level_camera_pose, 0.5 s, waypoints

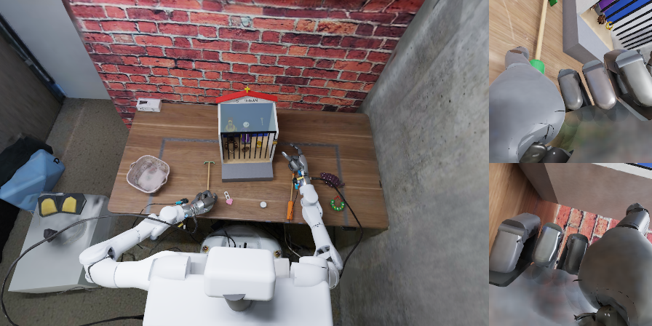R 248 1316 752, -77 -15 62, -49 -48 -73, 94, tips -33 -105 249, -34 -216 249, -3 -137 150, 18 -140 143, 34 -152 127. L -172 1406 543, -1 44 90, 100 0 1, 58, tips -51 133 240, -52 202 239, -19 146 142, 0 151 132, 19 159 122. Camera 1457, 2 89 46, 100 -2 0
R562829438423485562451452427094t500500500i500500500m500500500r500500500l500500500 L457852386499544590600500501058t500500500i500500500m500500500r500500500l500500500

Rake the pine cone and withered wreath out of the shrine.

L458860386499544590600500501017t506513498i506484498
